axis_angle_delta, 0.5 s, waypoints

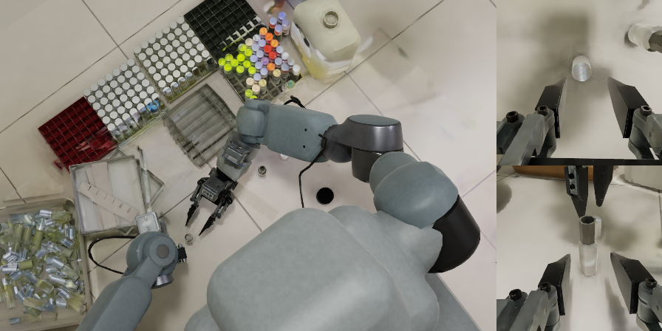R 250 61 47, -32 86 -40, 93 36 1, 37. L 223 149 52, 0 -1 -100, -34 -94 1, 36. Camera 88 26 1659, 13 -9 -99, -60 -80 0

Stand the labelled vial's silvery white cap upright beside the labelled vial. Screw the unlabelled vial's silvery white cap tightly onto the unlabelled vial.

right position: -1.3 3.1 -2.2; rotation: -0.89 0.46 0.08 0.5; gripper: 3.7
left position: 0.4 0.3 -3.0; rotation: 0.89 -0.40 -0.24 0.5; gripper: 3.7
